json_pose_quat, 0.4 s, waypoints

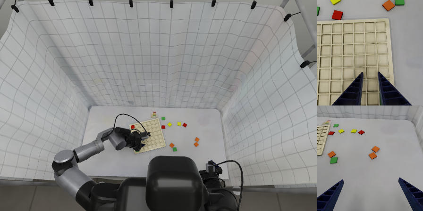R 209 -248 107, 82 14 -56, 15 -99 -2, 103. L 338 121 46, 14 -52 -84, -97 -26 0, 30. Camera 58 14 1244, 42 1 -91, 2 -100 0
{"right": {"position": [0.209, -0.248, 0.107], "rotation": [0.046, -0.880, -0.063, -0.468], "gripper": 0.103}, "left": {"position": [0.338, 0.121, 0.046], "rotation": [0.173, 0.760, -0.585, 0.224], "gripper": 0.030}}

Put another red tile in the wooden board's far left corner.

{"left": {"position": [0.447, 0.010, 0.041], "rotation": [0.151, 0.761, -0.601, 0.192], "gripper": 0.029}}
